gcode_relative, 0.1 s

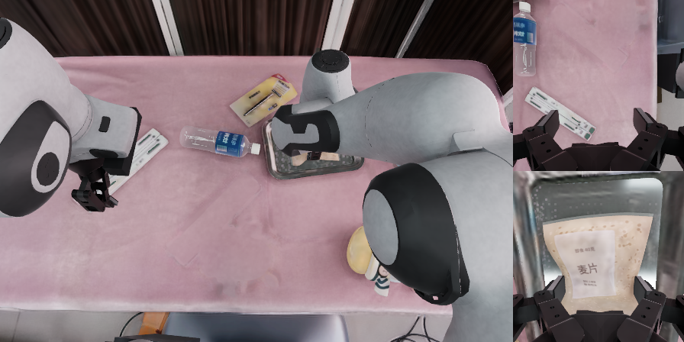R 587 -92 19, 0 0 -100, -98 -18 0, 76. L 334 262 313, 2 0 -100, -100 -2 -2, 85. Camera 126 -7 868, 40 5 -92, 9 -100 -2

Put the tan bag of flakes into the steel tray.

T1 G91 G1 X0.0 Y0.0 Z0.0 A0.0 B0.0 C0.0 S59.1
